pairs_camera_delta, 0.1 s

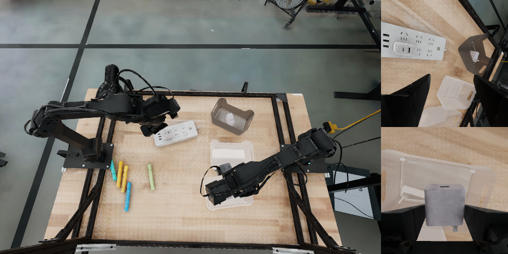R 141 248 767, -6 43 90, -95 24 -18, 51. L -78 -26 781, 49 6 87, 72 -59 -36, 56. Camera 923, 1 -43 -90

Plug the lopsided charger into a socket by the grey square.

R: position x=+0 y=-2 z=-4 rotation rx=-0.1 ry=-0.2 rz=-0.1 grip=-41 | L: position x=+0 y=+0 z=+0 rotation rx=+0.0 ry=+0.0 rz=+0.1 grip=-1
